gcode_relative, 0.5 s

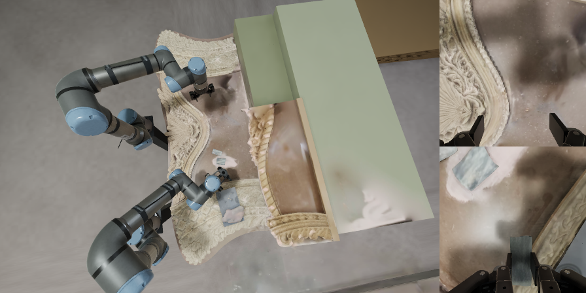R 465 -139 47, 0 0 -100, 58 -81 0, 27. L 477 378 217, 0 0 -100, 97 24 0, 83. Camera 496 -124 1191, 3 19 -98, 99 -16 1

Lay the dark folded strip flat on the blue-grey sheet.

T1 G91 G1 X21.1 Y-63.8 Z-16.1 A-0.1 B0.1 C-17.5 S0.0
T2 G91 G1 X0.0 Y0.0 Z0.0 A0.0 B0.0 C0.0 S83.8
